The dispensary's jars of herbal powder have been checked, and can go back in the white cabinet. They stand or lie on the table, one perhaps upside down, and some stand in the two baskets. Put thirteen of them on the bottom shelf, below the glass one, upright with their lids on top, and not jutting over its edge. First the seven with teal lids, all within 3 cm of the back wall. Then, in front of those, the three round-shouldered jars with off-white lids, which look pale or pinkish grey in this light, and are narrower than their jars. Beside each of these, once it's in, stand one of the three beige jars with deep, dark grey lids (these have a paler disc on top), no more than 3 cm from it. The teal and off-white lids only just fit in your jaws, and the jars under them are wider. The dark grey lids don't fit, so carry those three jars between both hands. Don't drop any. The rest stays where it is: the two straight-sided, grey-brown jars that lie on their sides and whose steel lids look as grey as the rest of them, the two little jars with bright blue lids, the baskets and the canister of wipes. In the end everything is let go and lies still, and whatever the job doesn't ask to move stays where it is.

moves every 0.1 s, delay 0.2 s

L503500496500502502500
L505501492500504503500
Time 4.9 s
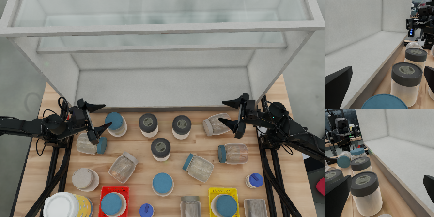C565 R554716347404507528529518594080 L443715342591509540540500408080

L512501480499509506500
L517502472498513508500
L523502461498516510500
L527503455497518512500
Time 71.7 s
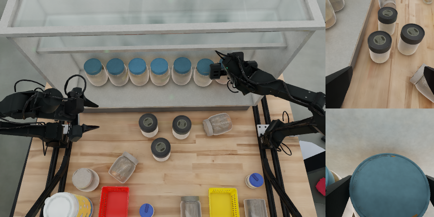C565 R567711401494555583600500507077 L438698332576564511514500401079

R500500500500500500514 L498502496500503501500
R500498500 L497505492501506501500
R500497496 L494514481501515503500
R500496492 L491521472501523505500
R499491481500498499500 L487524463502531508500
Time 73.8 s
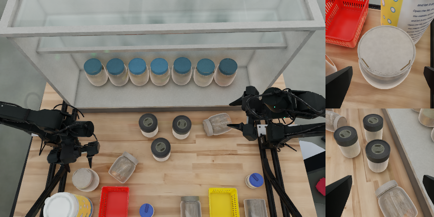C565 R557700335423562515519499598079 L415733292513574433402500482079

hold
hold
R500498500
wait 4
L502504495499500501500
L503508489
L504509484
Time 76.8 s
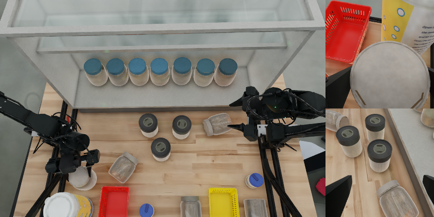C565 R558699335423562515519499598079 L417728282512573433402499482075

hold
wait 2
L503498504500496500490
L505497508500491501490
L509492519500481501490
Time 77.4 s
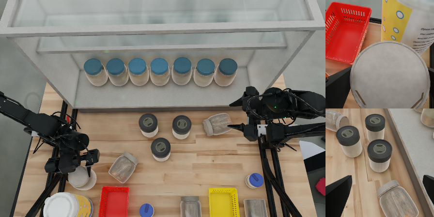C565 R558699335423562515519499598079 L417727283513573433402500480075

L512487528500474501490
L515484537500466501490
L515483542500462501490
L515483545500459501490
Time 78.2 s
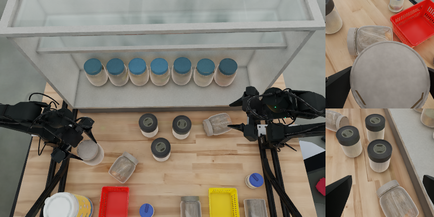C565 R558699335423562515519499598079 L428717310559575469455499411075

L512482546499460500490
L511483545499460501490
L511483546499459501490
L507487547499459501490
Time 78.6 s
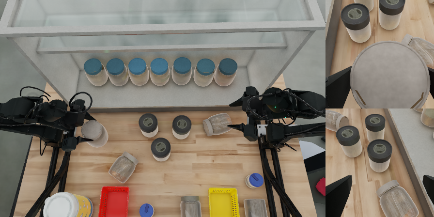C565 R558699335423562515519499598079 L433709328567574505509499400075

L503491549499459501490
L498497550500460500490
L495500550501460499490
L492504551501460499490
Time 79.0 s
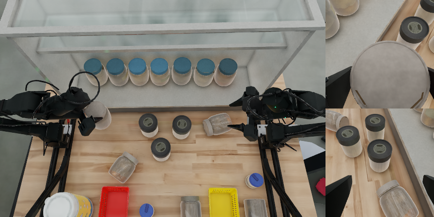C565 R558699335423562515519499598079 L435705347552576540561500421075

L491505552501460499490
L490508547501464498490
L491508542501469498490
L494509529501479499490
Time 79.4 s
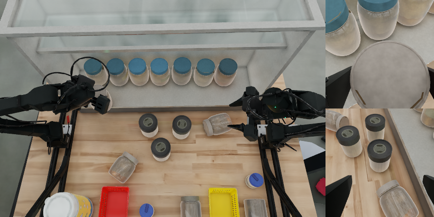C565 R558699335423562515519499598079 L432708367524574562593500464075

L497509519501488499490
L498509509501495500490
L499508503
L500504500
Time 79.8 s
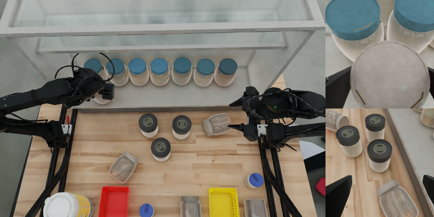C565 R558699335423562515519499598079 L431711376512573567599499484075

L499502500
L500502500
L500502500
hold
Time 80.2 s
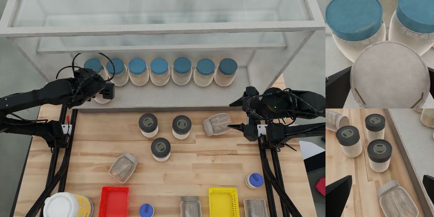C565 R558699335423562515519499598079 L431712376512573568599499484075

L499502500
L500502500
hold
R498503500502499497500 L500500500500500500514
R497507500503499494500 L500498500500500499506
R494515500506498488500 L500498497500500499505
R491523499508497482500 L499497494
R488532497511495475500 L498495487
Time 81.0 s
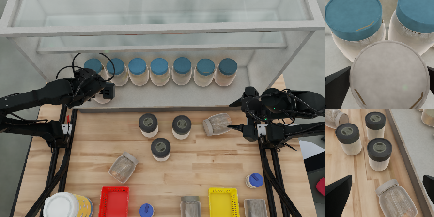C565 R557702334427567516517495598079 L431712376512573567599498484079

R486536496513494472500 L497492481
R486540496515494471500 L501488472501512502500
R487542497516495471500 L506485466501524504500
R489543500518495472500 L510484463501534504500
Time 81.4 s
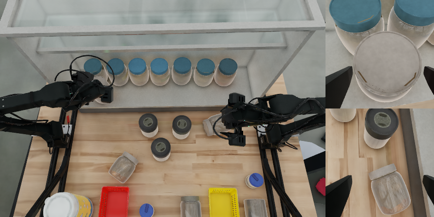C565 R551716333456586525503474597079 L431708368515572567598498480079

R491544502518494473500 L511485462500537502500
R493540505516494477500 L509487464501538498500
R494536506514495481500 L509488465502538494500
R497526506509497489500 L508490464503538493500
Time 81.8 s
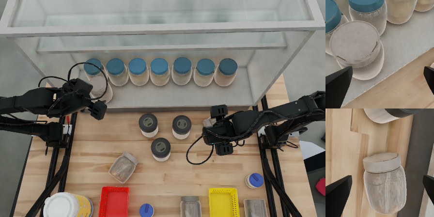C565 R548733334486589543482455587079 L434703353544573552576500435079

R498517504505498494500 L509491463505538493500
R499508503502499498500 L508493466505533494500
R500503501 L507494470504529496500
L504496480503519498500
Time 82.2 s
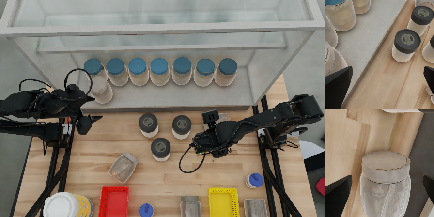C565 R547740336495586551473450582079 L438699339571566524534498406079

L502498486502513498500
L500499495501505499500
hold
hold
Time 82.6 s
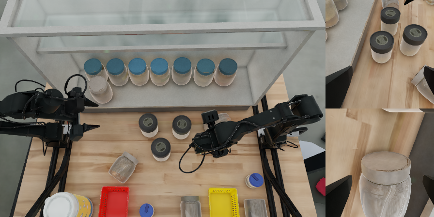C565 R547740336494586551473450582079 L438698332576564510514499401079

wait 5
R499505503
R498510507499499501500
R497516511
R497520512500499501500
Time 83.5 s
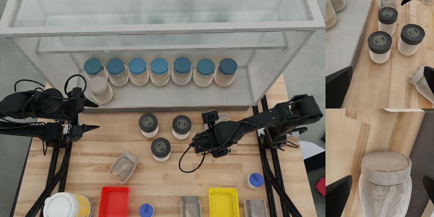C565 R547742337494586550474450582079 L438698332576564511514500401079

R498519510
R498516508
R499512507
R499510506
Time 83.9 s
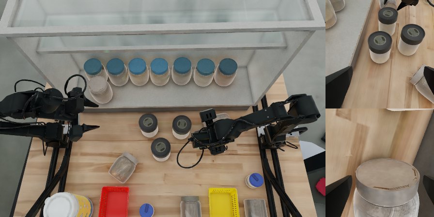C565 R546749341493586550473450582079 L438698332576564511514500401079

R499507504
R499505503
R500503502
R500502501
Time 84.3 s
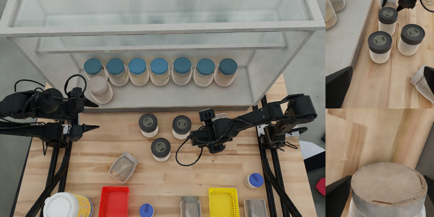C565 R546752343493586550473450582079 L438698332576564511514500401079

R500501500500500500460
R501500500500500500460
R501499500500500499460
R501498500500500499460
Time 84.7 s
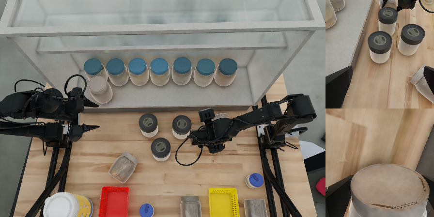C565 R546752343492586550473450582074 L438698332576564511514500401079

R500493500500500500460
R499490500
R499482500
R500476500
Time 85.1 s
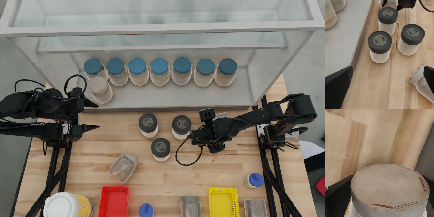C565 R546750343493586550473450582074 L438698332576564511514500401079

R500479500
R499484500
R499492500
R499497500
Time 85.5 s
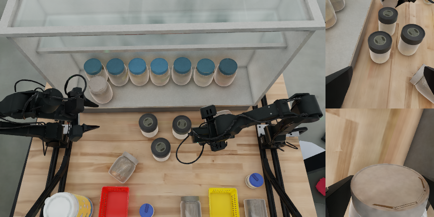C565 R546743343493586550473450582074 L438698332576564511514500401079

hold
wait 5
R500494500501501503490
R499488499501503506490
R498474501503506515490
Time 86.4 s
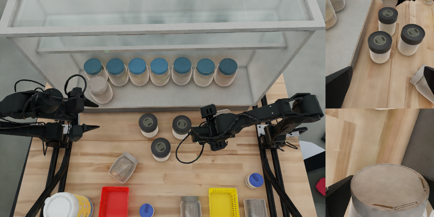C565 R545741343491586550475449582074 L438698332576564511514500401079

R498462503505509522490
R500453509506510529490
R501449513506510533490
R503452519506511535490
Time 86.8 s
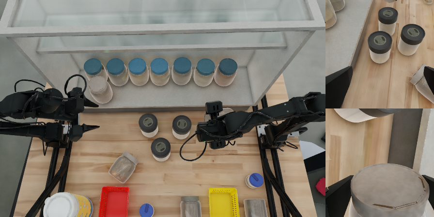C565 R545728344475578557498441580074 L438698332576564511514500401079

R504454522506512536490
R507462527506513536490
R509468529505514535490
R511477531504517534490
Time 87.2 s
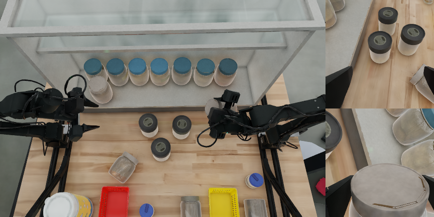C565 R546710353451553569540442572074 L438698332576564511514500401079

R511483531504518533490
R512493531503521531490
R512499530502522530490
R511504526501522526490
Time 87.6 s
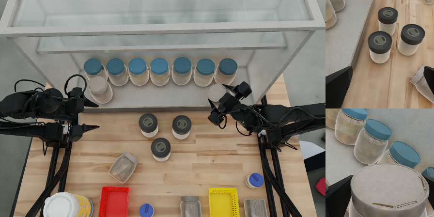C565 R550703365453525585577465553074 L438698332576564511514500401079

R510508523501521522490
R507509518501517516490
R505510515501513513490
R502510510501507507490
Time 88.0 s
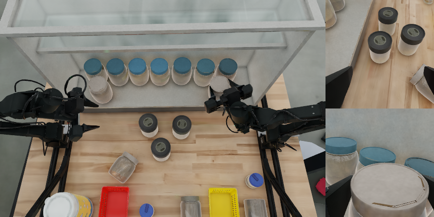C565 R555705375474511596596492527074 L438698332576564511514500401079

R501511506501504503490
R500508503
R500506501
R500503500
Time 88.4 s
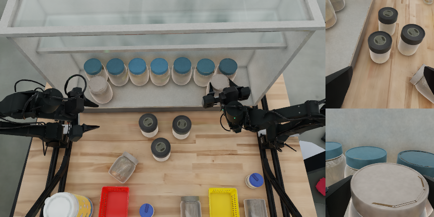C565 R555709377480508598598498520074 L438698332576564511514500401079

hold
hold
hold
hold
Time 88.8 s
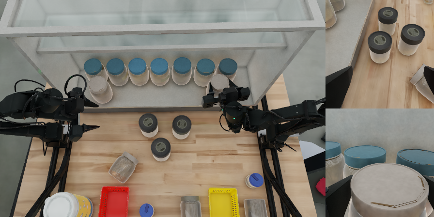C565 R555709378481508598598498520074 L438698332576564511514500401079

hold
R500500500500500500514
R500498501500500500507
R500497500500500500506
R500497500
R500497500
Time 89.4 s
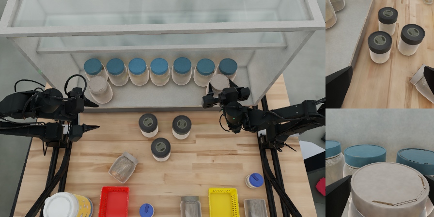C565 R555709377480508598598498520079 L438698332576564511514500401079

R500498500
R500498500
R500498500
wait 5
R501499498 L503503499498499502500
R502499496 L505505498496497504500
R502497491 L511510494491493509500
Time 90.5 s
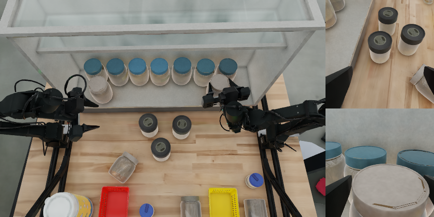C565 R555709377480508598598498520079 L438698332577563511515499401079

R503495487 L515516491487491513500
R503493482499495498500 L520523486482489519500
R502492479498491496500 L522527483479488522500
R499493476495481493500 L524529479480486523500
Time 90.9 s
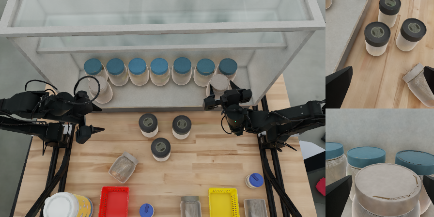C565 R556706372479508597598497522079 L444703329564577508527487405079

R495493474493473491500 L525531479481485524500
R494494472491468490500 L524530478483485524500
R495493471490468489500 L523533478483484524500
R498494467488468488500 L520537477484484525500
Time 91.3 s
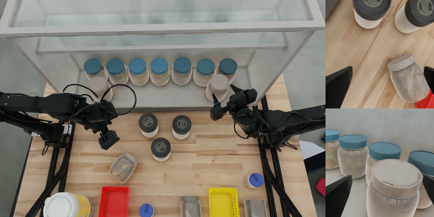C565 R555703361446523581581490557079 L455718320529595493557477421079

R501494464487469488500 L519540477485484524500
R504494462487470487500 L516538480487487521500
R506494461488470486500 L513534484489488518500
R507494464490473487500 L509524489493492512500
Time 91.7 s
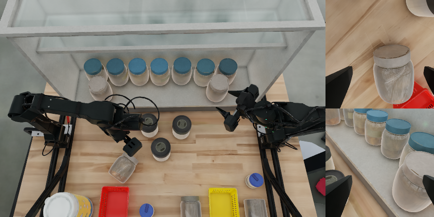C565 R554702349426544551553492584079 L461731312504598480576484437079

R508496467491476489500 L504517493496495507500
R506497477494484493500 L502507497498498502500
R504498485497489495500 L500502499
R501499493499495498500
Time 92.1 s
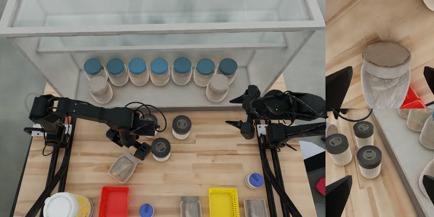C565 R558699336422559519522499597079 L464739309494596473582489444079

hold
hold
hold
hold
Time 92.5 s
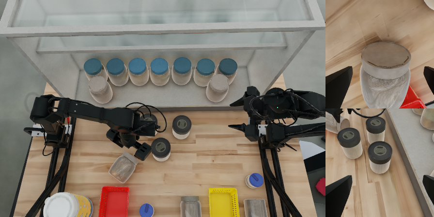C565 R558699334422561515518499598079 L463739309494596473582489444079

L499507498501501500500
L499513496
L499519494501502500500
L499523494
L499522495
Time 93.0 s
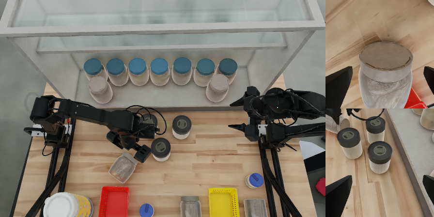C565 R558699334422561515519499598079 L463743308494596473581489443079

L499518496
L499514497
L500512497
L500508498
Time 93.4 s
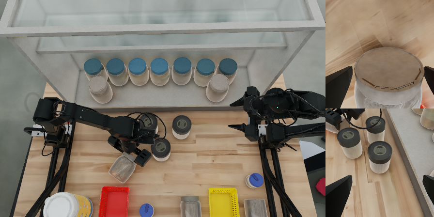C565 R558699334422561515519499598079 L462750306494596474581490442079

L500507498
L500503499
L500502500
L501500500500500499460
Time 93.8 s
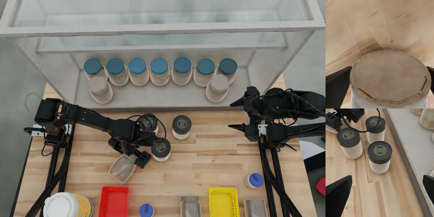C565 R558699334422561515519499598079 L462753305494596474581490442079

L500500500500500500460
L500497500500500500460
L501494500500500500460
L500486500500500500460
